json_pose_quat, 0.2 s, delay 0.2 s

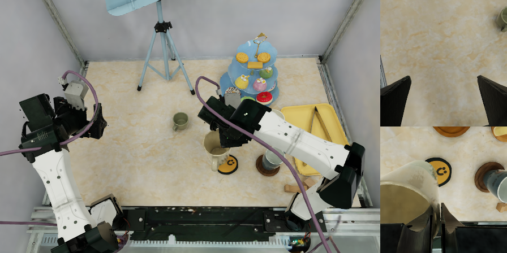R 211 -86 196, 46 -5 -89, 5 -100 8, 7. L 248 346 272, 78 -21 -59, -25 -97 0, 87. Camera -160 12 950, 49 4 -87, 1 -100 -4
{"right": {"position": [0.211, -0.086, 0.196], "rotation": [0.035, 0.970, 0.035, 0.237], "gripper": 0.007}, "left": {"position": [0.248, 0.346, 0.272], "rotation": [0.060, 0.884, -0.113, 0.449], "gripper": 0.087}}

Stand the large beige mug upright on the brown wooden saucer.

{"right": {"position": [0.289, -0.110, 0.230], "rotation": [-0.001, 0.953, 0.023, 0.303], "gripper": 0.000}, "left": {"position": [0.247, 0.346, 0.272], "rotation": [0.061, 0.885, -0.113, 0.448], "gripper": 0.088}}
